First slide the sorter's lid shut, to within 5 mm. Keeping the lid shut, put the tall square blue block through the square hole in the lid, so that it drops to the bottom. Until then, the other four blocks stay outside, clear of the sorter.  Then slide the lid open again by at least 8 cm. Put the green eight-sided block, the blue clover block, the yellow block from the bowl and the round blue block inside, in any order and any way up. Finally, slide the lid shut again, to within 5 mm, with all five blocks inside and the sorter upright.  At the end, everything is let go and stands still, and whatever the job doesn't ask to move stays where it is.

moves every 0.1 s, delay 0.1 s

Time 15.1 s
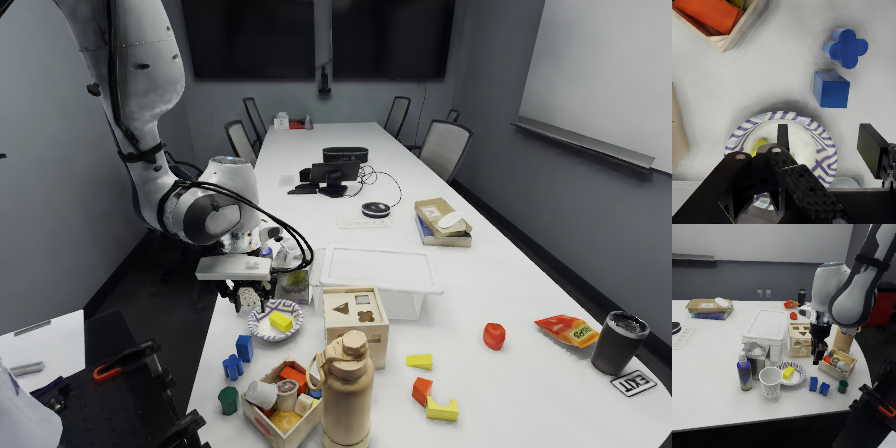C527 R450630393499600498400499502054e419468347

R490503495502502499500
R492506495502503499500
R492508497502502500500
R492509497
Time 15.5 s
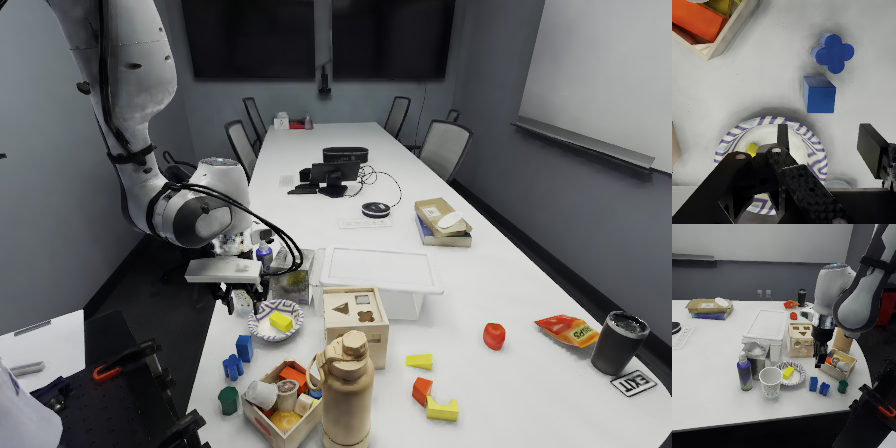C527 R447630392499600499400500504054e417468347

R492511498502502500500
R492512499
R492512499
R495510500
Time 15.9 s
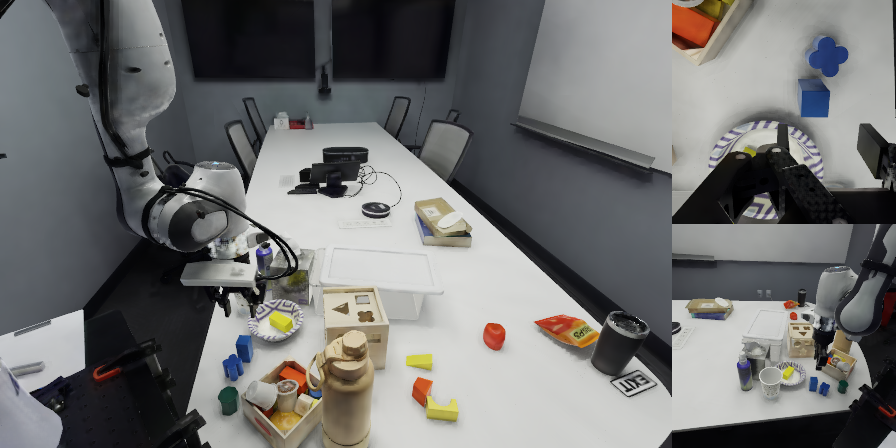C527 R445632391499600499400499505054e417468348

R497507500
R499506500
R499505500
R499505500
